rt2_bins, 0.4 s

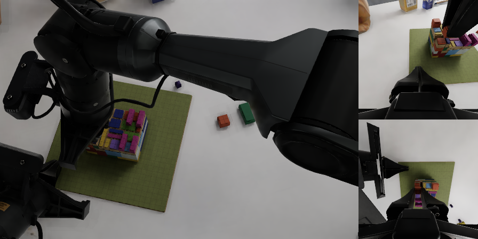R 288 60 78, -1 11 -99, 88 -48 -6, 14. L 271 132 13, 62 -40 -68, -54 -84 0, 0. Camera 8 -3 688, 39 -9 -92, -27 -96 -2

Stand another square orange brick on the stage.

0 128 129 127 129 128 128 255 127 127 128 128 128 128 255
